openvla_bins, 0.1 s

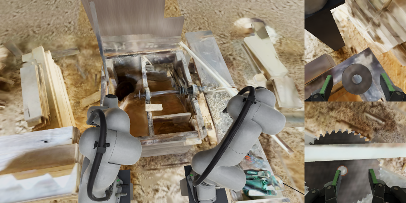R 747 73 1321, 26 40 88, 57 67 -48, 57. L -322 251 1197, -22 83 51, -92 -35 18, 90. Camera 1230, -1 -49 -87

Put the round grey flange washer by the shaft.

128 132 133 128 127 127 163 129 130 133 125 127 129 253
